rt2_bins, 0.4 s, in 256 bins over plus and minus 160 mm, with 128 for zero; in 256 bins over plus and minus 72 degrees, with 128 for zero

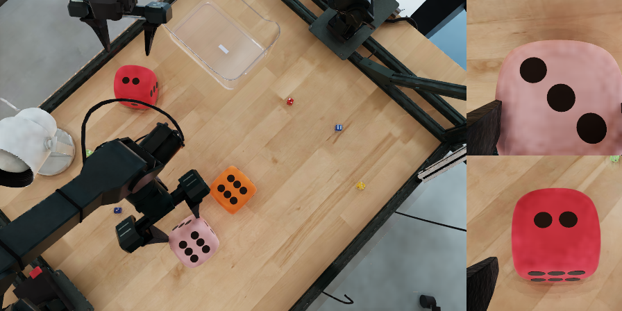R 277 -45 118, -45 54 -71, 76 65 0, 79. L -68 134 83, -62 10 -78, -13 -99 -2, 68. Camera -105 21 705, 11 -10 -99, -71 -71 0

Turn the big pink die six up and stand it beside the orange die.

0 128 128 128 128 128 128 0 143 127 111 129 150 140 60
